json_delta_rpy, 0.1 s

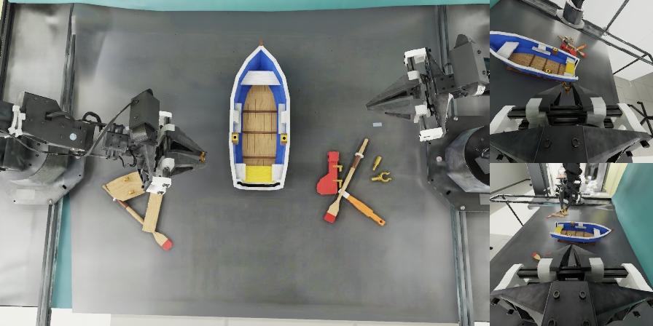R 72 -212 175, -13 93 -34, 99 14 2, 2. L -16 102 122, -7 -87 -49, -94 -11 32, 19. Camera -149 -8 816, 18 3 -98, 2 -100 -3

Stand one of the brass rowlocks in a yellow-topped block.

{"right": {"grip": 0.04}, "left": {"position": {"x": 6.9, "y": -8.3, "z": 1.4}, "rotation": {"roll": -2.7, "pitch": -2.6, "yaw": -0.9}, "grip": 0.00}}
